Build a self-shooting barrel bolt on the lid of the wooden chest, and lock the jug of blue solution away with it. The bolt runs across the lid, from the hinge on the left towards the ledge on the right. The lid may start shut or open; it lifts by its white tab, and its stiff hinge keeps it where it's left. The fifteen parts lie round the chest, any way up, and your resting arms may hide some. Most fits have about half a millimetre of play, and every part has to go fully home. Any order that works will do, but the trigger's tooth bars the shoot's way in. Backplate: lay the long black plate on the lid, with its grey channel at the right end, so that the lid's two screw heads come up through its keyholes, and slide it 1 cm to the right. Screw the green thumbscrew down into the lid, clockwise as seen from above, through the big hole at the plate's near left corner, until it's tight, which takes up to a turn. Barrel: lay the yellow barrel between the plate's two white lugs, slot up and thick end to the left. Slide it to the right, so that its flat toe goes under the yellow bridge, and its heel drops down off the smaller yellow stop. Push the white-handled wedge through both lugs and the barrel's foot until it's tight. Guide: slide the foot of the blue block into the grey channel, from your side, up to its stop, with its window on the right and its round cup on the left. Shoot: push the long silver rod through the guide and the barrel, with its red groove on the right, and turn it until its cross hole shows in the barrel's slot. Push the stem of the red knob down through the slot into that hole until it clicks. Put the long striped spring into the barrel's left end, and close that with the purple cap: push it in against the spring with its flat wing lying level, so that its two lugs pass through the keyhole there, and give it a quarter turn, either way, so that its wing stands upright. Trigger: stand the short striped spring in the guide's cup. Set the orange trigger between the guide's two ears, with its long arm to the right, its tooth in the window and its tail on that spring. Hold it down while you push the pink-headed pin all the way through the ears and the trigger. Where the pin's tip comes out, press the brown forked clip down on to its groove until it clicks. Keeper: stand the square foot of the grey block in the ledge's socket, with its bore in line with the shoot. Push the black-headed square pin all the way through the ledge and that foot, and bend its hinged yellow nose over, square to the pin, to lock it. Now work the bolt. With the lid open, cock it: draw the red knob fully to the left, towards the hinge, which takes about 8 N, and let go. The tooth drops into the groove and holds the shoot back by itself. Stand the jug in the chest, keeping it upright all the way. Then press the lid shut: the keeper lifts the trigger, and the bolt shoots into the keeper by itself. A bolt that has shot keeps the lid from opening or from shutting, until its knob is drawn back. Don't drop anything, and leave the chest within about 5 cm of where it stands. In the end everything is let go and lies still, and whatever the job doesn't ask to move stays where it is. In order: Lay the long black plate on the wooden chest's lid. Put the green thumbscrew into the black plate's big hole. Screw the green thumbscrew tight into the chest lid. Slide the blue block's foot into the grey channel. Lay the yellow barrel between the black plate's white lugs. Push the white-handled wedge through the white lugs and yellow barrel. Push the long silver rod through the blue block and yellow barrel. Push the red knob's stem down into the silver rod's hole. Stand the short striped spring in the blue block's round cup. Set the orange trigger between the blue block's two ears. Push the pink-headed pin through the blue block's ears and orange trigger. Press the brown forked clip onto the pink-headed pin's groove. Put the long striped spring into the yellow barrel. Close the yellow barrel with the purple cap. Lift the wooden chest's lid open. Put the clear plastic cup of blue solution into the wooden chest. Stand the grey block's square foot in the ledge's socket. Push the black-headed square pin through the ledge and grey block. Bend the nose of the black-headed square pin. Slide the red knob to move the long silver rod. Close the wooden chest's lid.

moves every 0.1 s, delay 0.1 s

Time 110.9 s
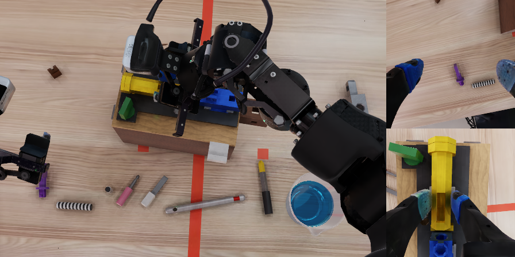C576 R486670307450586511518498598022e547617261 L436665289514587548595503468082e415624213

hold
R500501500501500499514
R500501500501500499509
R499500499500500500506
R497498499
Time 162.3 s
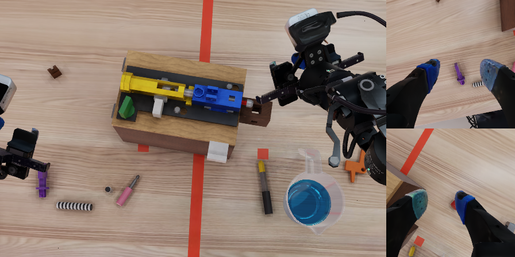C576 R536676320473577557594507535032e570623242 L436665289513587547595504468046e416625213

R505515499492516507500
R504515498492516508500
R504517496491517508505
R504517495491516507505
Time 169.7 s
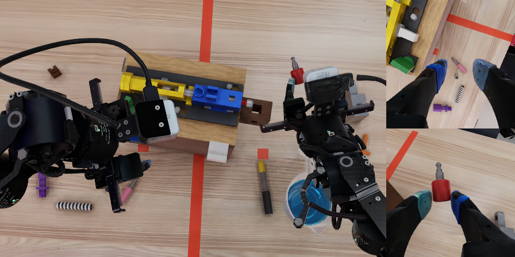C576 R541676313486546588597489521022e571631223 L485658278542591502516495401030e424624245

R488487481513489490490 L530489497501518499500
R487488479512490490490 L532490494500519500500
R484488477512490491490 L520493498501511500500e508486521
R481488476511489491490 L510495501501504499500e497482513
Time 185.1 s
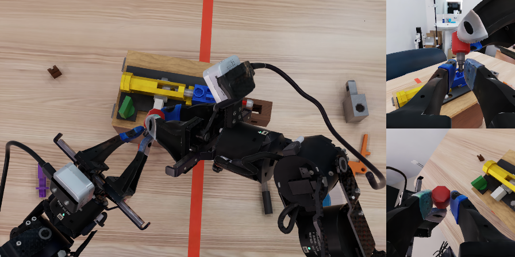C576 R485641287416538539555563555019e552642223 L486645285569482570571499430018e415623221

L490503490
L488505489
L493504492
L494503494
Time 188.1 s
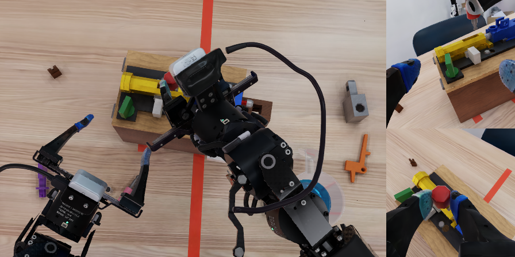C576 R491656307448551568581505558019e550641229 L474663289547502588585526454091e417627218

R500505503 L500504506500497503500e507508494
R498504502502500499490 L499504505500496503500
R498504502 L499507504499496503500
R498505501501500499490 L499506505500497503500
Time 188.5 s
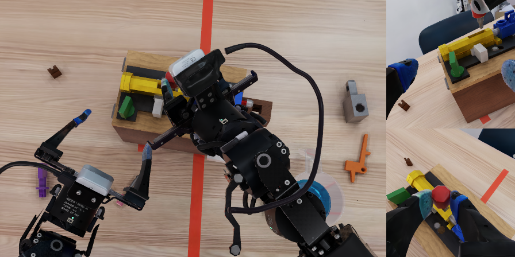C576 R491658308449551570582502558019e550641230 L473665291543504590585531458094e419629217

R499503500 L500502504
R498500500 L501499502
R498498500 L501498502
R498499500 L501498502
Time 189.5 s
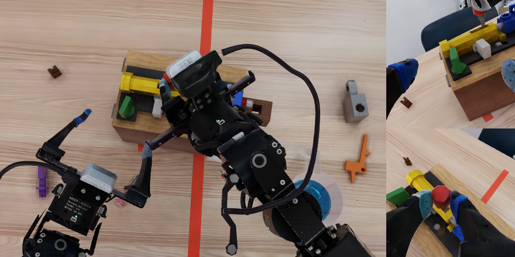C576 R491659308450551570582501558019e549641230 L473666292542505591585532459094e420630217

hold
R500502500
R500503499
R500504499
R500504500
R500505499
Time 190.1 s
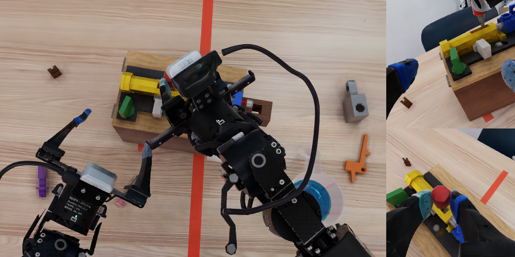C576 R491659309450550571582501557019e549641230 L473666292542505591585532459094e420630217

R500504499
R501503499
R503502500500500501490
R502502499
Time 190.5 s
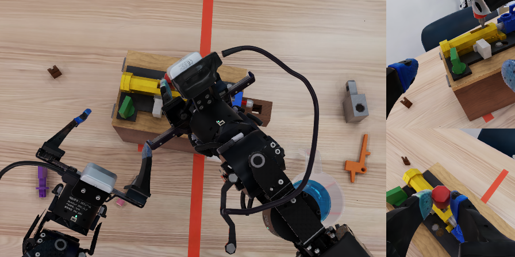C576 R490660308449549571582501558019e549641229 L473666292542505591585532459094e420630217

R500503497
R500503496
R499502496
R502502498
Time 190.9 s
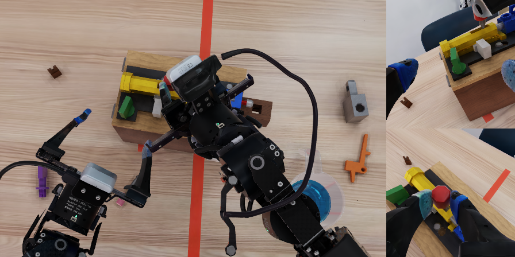C576 R490661308450550571582501557019e549641229 L473666292542505591585532459094e420630217

R504502499
R502502502
R500504504501500499490
R499503504
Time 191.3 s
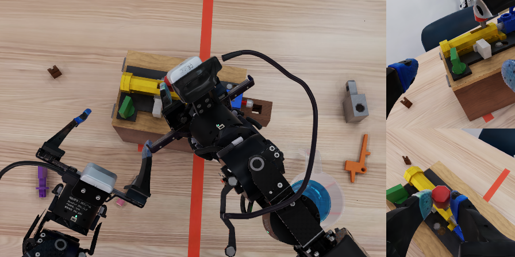C576 R491662308450550571582501557019e549641228 L473666292542505591585532459094e420630217

R500501502
R502500501
R502501500
R501502498
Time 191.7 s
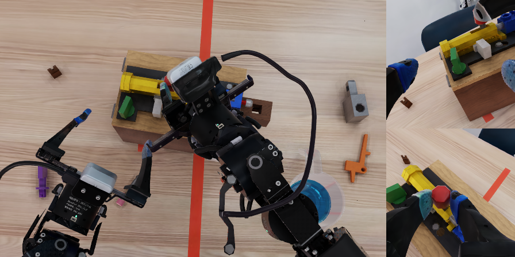C576 R490662308450549571582501557019e549641228 L473666292542505591585532459094e420630217

R500502498
R500501499
R502501499
R503501499
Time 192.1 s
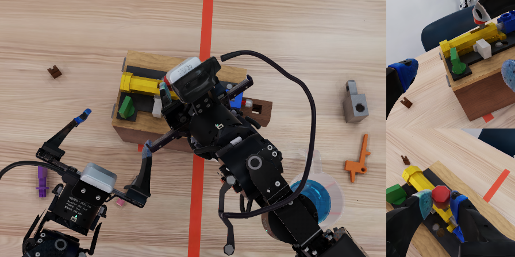C576 R490662308450549571582501558019e549641228 L473666292542505591585532459094e420630217

R504501500
R504502500
R503502499
R502502497
R502502497
R502503497
R503503498
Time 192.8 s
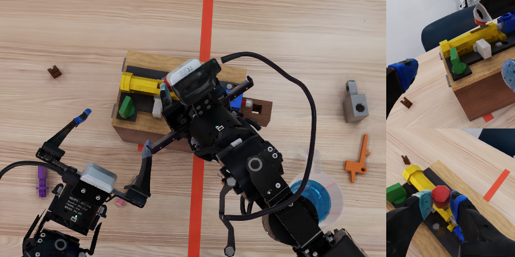C576 R490662308449549571582500558019e549641228 L473666292542505591585532459094e420630217

R504502499
R503502501
R502503501
R501502501
R501502500
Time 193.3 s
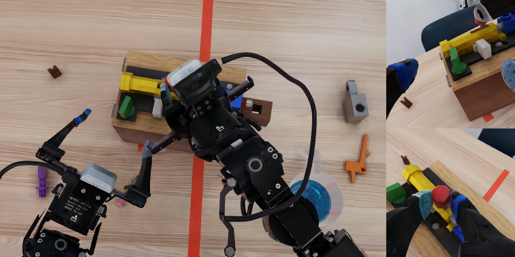C576 R491662308450548572582500558019e549641228 L473666292542505591585532459094e420630217

R502502500
R502503500
R502503500
R502503500
R502503500
R502502500
hold
R500500501
R498498502
R500499501
R501499501
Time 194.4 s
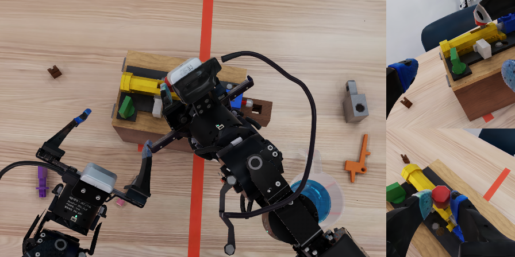C576 R491663308450550571582501558019e549641228 L473666292542505591585532459094e420630217

R501499500
R499499498
R498499498
R499498498
R500498499
R501498500
R501498499
R502498499
R501500498
R500500497
R499500497
R500500497
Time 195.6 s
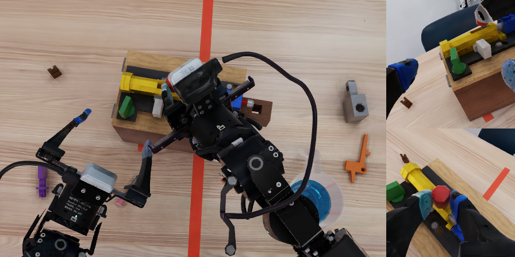C576 R491663308450549571582501557019e549641228 L473666292542505591585532459094e420630217

R501499498
R502499498
R501500499
R499501500
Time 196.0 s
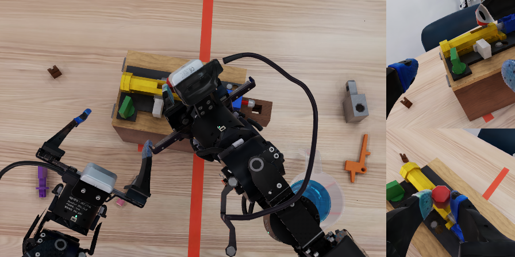C576 R491663308450549571582500557019e550641228 L473666292542505591585532459094e420630217

R498499500
R498499500
R498497501
R498497500
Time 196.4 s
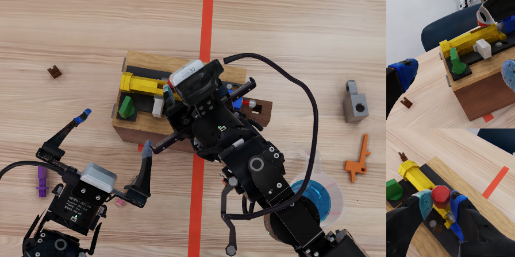C576 R491663308450550571582500557019e550641228 L473666292542505591585532459094e420630217

R498497500
R498497500
R498497500
R498497500
R499498500
hold
R500497501
R502495501
R502496501
R501498501
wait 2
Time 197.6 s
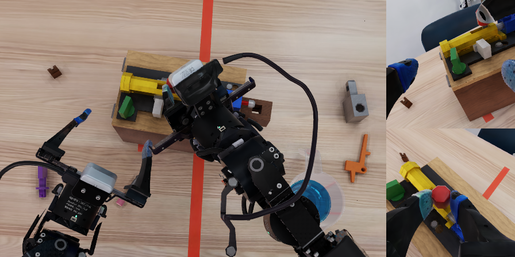C576 R491663308450550571582500557019e550641228 L473666292542505591585532459094e420630217

R501502500
R500504500499500499490
R500504500
R501505501
R501504501
R501503500
R501503500
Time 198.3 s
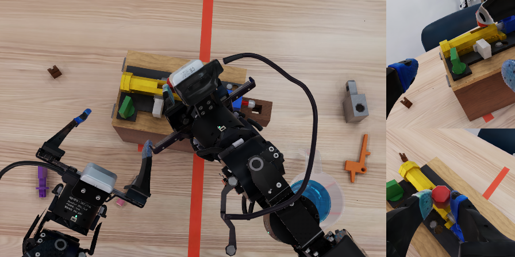C576 R491664308450549571582500557019e549641228 L473666292542505591585532459094e420630217

R501503500
R501503500
R502503500
R502503500
R501503500
R502502500
R501500500 L491501500492498500500
R501499500500500500490 L481502500484496501500
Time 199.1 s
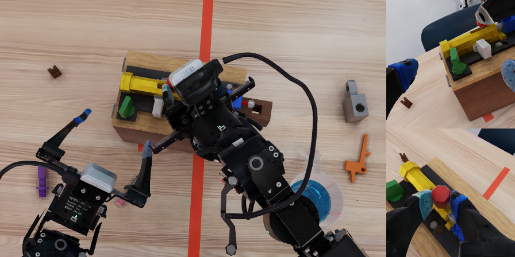C576 R491664308450550571582500557019e549641228 L472667292540509591586531459094e418628217

R500499499500500500514 L476499500483496502500
R500499500500500500508 L476500500483496503500
R506493493500500501505 L477500499483496503500e486478497
R511487485 L477499499483496502500e487478498
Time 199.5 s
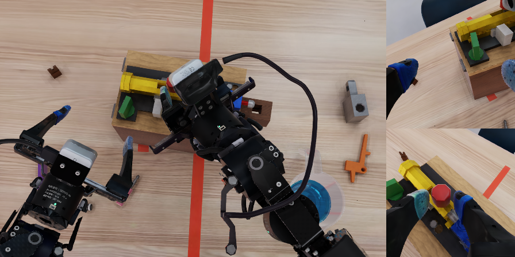C576 R491663307450551570582501558027e550641227 L463666294534532588588523458094e412620218

R510492478500498499500 L476500497483496502500
R506500475498496498500 L477500497482496503500
R495510474496492497500 L478499498484496503500
R485516473495490496500 L481497498487497503500
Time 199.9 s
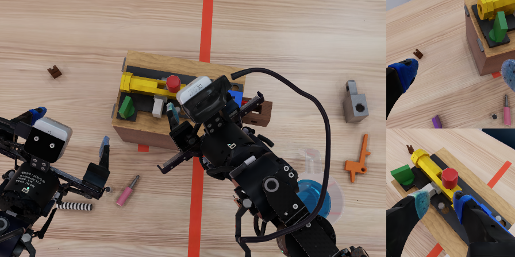C576 R493663299448554566579500562027e554641223 L454668292526556579591514460094e408612219

R484515477496491496500 L484496500490498503500
R482514478497491497500 L485496500490498502500
R479515478497490497500 L483496500489497502500
R478515477496490497500 L483495501491497503500
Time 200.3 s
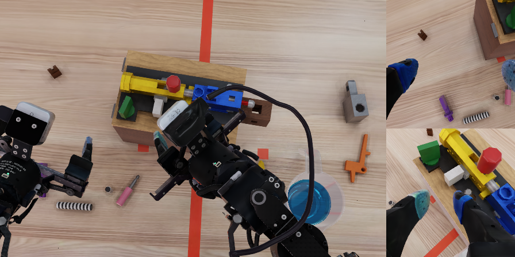C576 R486670290443561555569500572027e553641222 L448668291521569569592510462094e406605220

R478517479497491497500 L484495501491497502500
R478519479497490497500 L484495499489497502500
R478518480497491497500 L483494500490497502500
R479518482498492497505 L483493500490497502500
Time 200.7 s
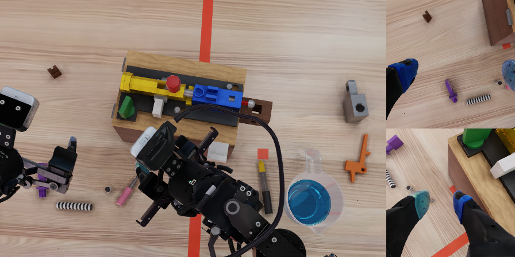C576 R479679281441568543560501580027e550642223 L443667290518580558593505464094e405601222

R478520482498492497505 L481495499489496502500
R480519484498493498500 L483494500491496502500
R486509491500495500500 L488495502495498501500
R490506493500496500500 L495496503
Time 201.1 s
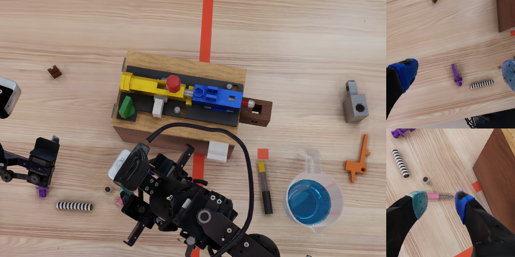C576 R472688274441572535553502585031e546643223 L437666289514587547595502467094e405599222

R491508493500497500500 L497498502
R491508492500497500500 L499498501
R492506492500497500500
R492504494 L499499501
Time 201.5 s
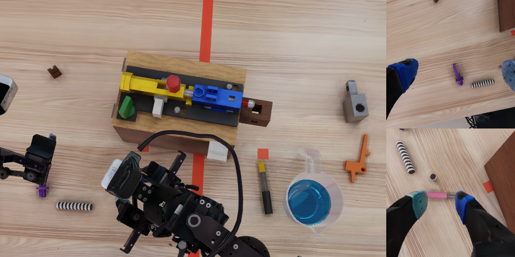C576 R471692272441574532550501587031e544644223 L437665289514587547595503468094e405599222

R493503495500498501500e499499505 L499499500
R494502496e500499506
R496502498501499500500 Le501504497
R497502499501499500500 Le501505497
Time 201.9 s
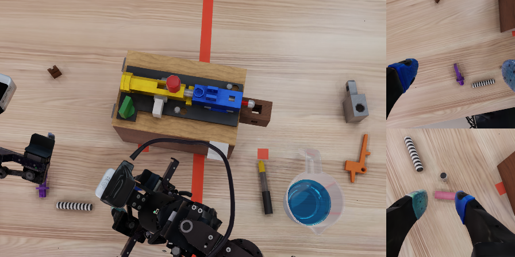C576 R469695269441575530547502588031e543644224 L436664291513586549595503468094e405599222

R496501498 L501505496
R495498500 L501504496
R496497501
R496496501
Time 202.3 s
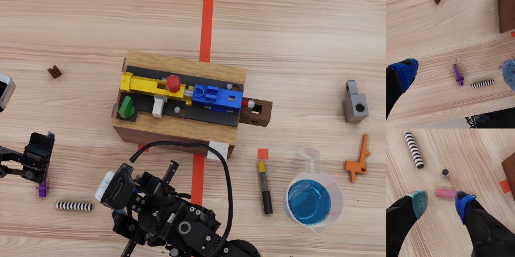C576 R469696268441575529547502588031e543644224 L437665289514587547595502468094e405600222

R497496501
R497496501
R497496501
R497497501
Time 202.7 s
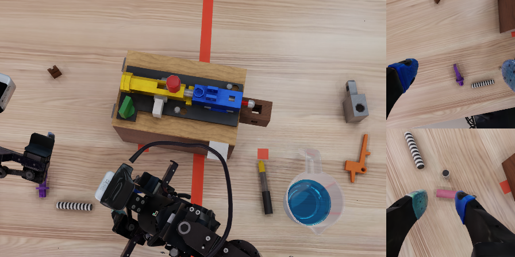C576 R468696268441575529547502588031e543644224 L437665290514587547595502468094e405600222

R498498501
R499498501
hold
hold
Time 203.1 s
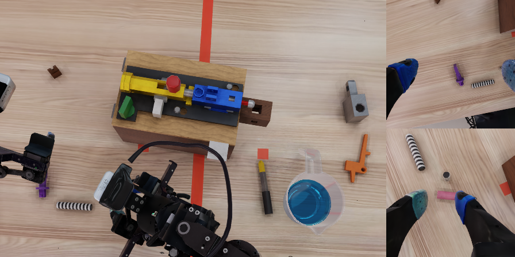C576 R468695268440575530547502588031e542643225 L437665290514587547595503468094e405600222

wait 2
R494505503499495498500
R488509506499490497500
R484511510500490498495
R484510511501491499495
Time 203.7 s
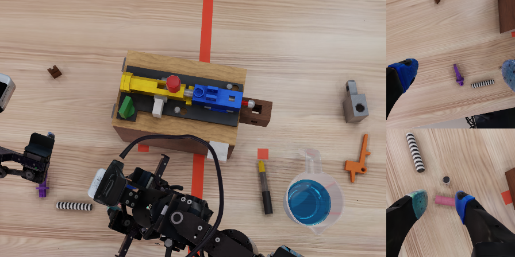C576 R464698271440576524538501593030e539643229 L437665290514587547595503468094e405600222

R485513508500495499500
R486513506500498499500
R490509501
R495503500
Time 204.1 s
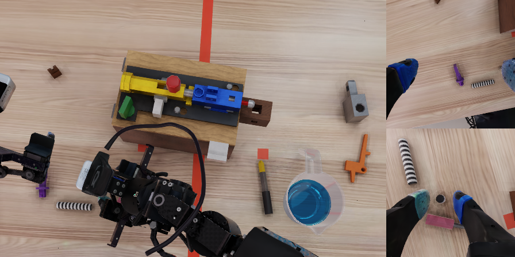C576 R460703273439577521534501594027e533642233 L437665290514587547595503468094e405600222

hold
R500501499500499500473
R500501498500499500473
R500501498499499499487
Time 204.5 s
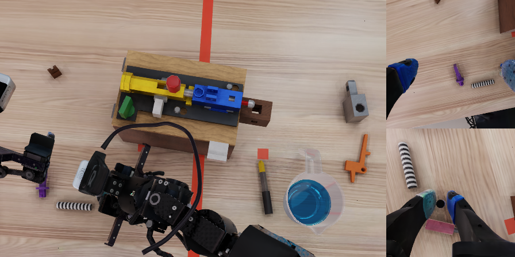C576 R459703274439576521533500594008e532641234 L437665290514587547595503468094e405600222

R501501499499500499492
R500501500500500500492
R501501500500500500492
R501494499
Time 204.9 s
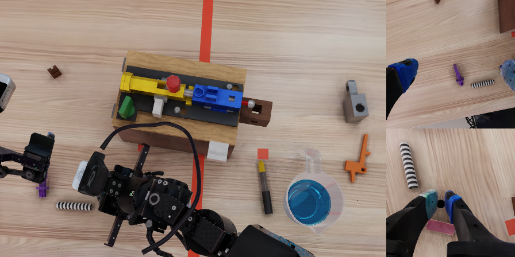C576 R459703273439576521533501594008e532641234 L437665290514587547595503468094e405600222

R501486499499501500492
R501481500
R502482500e512499504
R503490500e509499504
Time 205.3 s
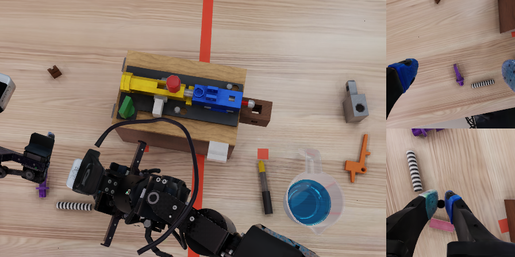C576 R458696273439576520534502594008e533641234 L437665290514587547595503468094e405600222

R503497501
R503500503
R502500502
R502500502
R502500502
R502500501
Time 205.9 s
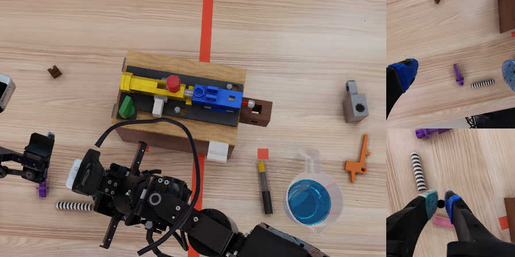C576 R459696273439577520533501594008e535641234 L437665290514587547595503468094e405600222

hold
hold
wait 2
R511490502499498500492 L512494507501503496500
R522480504498496500492 L524488514501507492500
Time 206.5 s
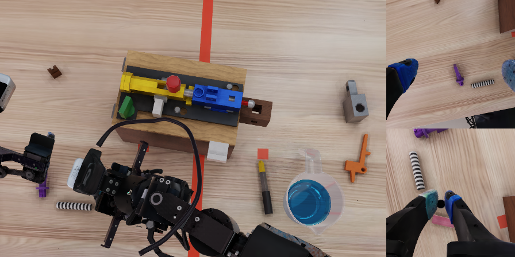C576 R460694272439577519532502595008e537641235 L438665289516588545594500466094e405602222

R527477508499496500492 L527483520503507491500
R531481509500498501492 L528483520504506491500
R533484508501498502492 L531486516503507491500
R537487508501498502492 L532488514503508491500
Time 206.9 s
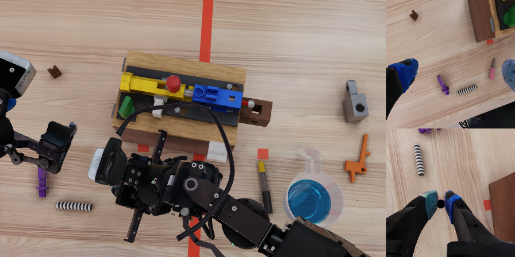C576 R470685274436575515527504596008e547640235 L450660294531584544589490456094e408609225

R525493506 L520492510502505494500
R523490509500500501492 L522491510501505495500e511519510
R524483511 L529491511500507493500e515524515
R530480517501501502492 L538487514502509490500
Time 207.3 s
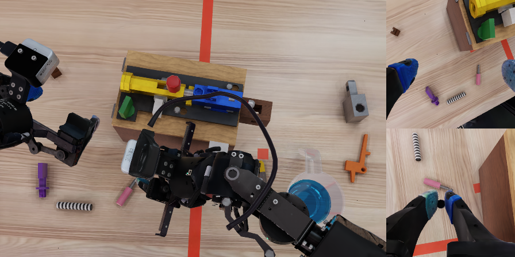C576 R480680277433573513526506597008e556637235 L460658297542582539583482448094e412616230

R527480522 L536486515502508491500
R523479524500502500492e516483515 L536485515501509491500
R519476528e513482519 L536484516501509491500
R514486519 L523488512501505494500
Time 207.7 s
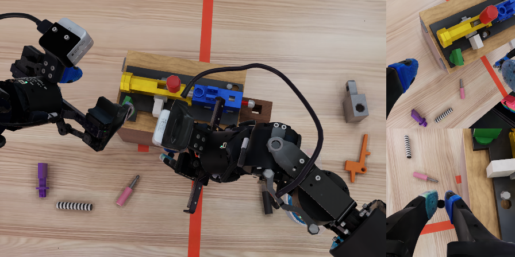C576 R489672286432572515528506596008e562632238 L473654301555576534574473438094e417622236

R510485518501502498492 L510492506501502498500
R510481521500503499492 L502497502e506506501
R511475527502503500492 L501499501e506507500
R509483520e505486513 L502498502
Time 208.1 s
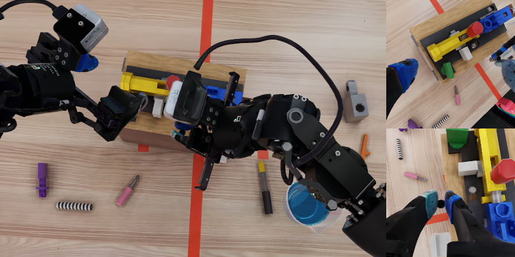C576 R493665293433573517531506595008e564628243 L476651303558574534572473437094e420624240

R508489519502504498492e504487512
R509492519501505497492
R508491520501505497492
R505492516501504498492
